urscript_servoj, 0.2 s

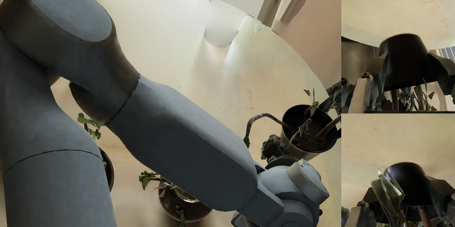R joints 40 34 -92 79 -135 -14 73, 447 -215 115, -23 55 -80, -93 -37 0, 51. L joints 148 81 -90 -121 69 -2 66, 399 -141 113, 63 -42 -65, 68 71 20, 52. Camera -7 206 845, 55 -14 -82, -8 -99 12
servoj([0.6980, 0.5959, -1.6004, 1.3820, -2.3638, -0.2402, 1.2733]) # right
rq_move(108) # right
servoj([2.5915, 1.4116, -1.5645, -2.1188, 1.2117, -0.0371, 1.1464]) # left
rq_move(105) # left

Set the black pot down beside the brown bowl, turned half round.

servoj([0.7989, 0.4138, -1.6399, 1.5502, -2.3346, -0.1389, 1.2440]) # right
rq_move(111) # right
servoj([2.5253, 1.3544, -1.6108, -2.1533, 1.2537, -0.1393, 0.9905]) # left
rq_move(109) # left
